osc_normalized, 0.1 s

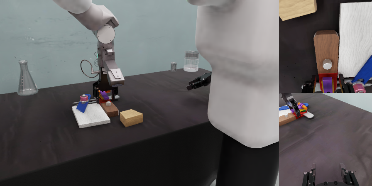R 397 -151 71, 62 62 -47, 70 -71 0, 54. L 511 165 27, 18 -1 -98, 8 100 0, 54. Camera -321 454 366, 83 -44 -34, -46 -89 0

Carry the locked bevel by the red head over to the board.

[0.000, 0.000, 0.000, 0.000, 0.000, 0.000, -0.52, -0.005, 0.000, 0.081, 0.000, 0.000, 0.000, -0.53]
